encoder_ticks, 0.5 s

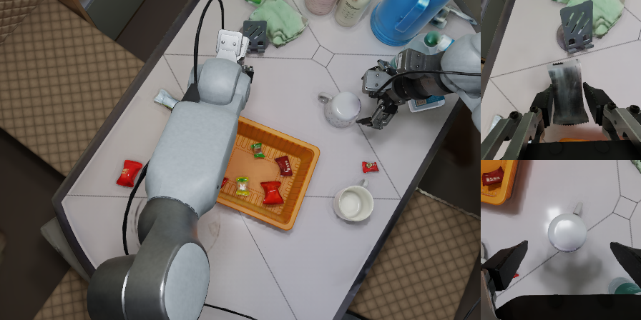R joints -133 -73 73 54 73 -20 -59, 642 -66 119, 5 34 -94, 99 -14 0, 100. L joints 123 71 -55 -67 -148 33 -3, 715 213 116, 40 -8 -91, -21 -98 0, 37. Camera 375 223 1110, 13 -2 -99, 0 -100 2
533,1216,2882,2663,2875,1826,1372,100,3451,2858,1426,1289,367,2429,2012,37

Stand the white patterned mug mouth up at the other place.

487,1203,2884,2648,2875,1838,1404,100,3407,2828,1441,1196,469,2391,2083,32
